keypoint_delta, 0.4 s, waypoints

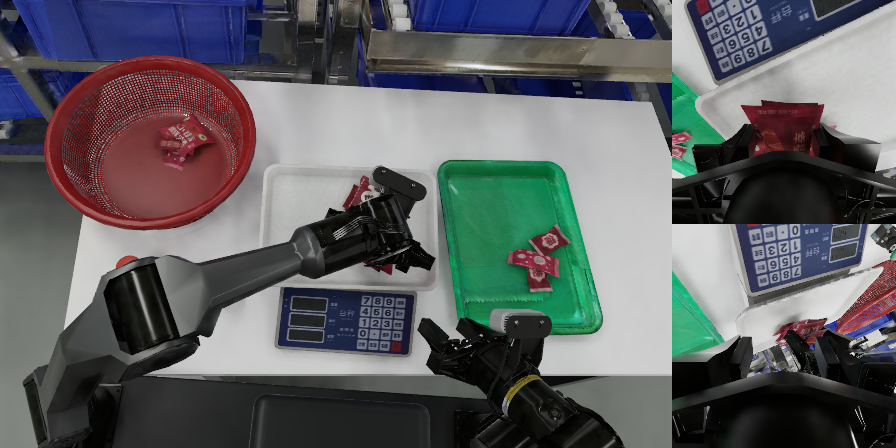R 219 666 147, -38 62 69, -90 -42 -12, 56. L 134 709 286, 16 94 30, -90 1 44, 57. Camera 857, 9 91 41, 100 -10 0

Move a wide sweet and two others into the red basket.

R500500500504502501496499499 L367495572527500478456501520
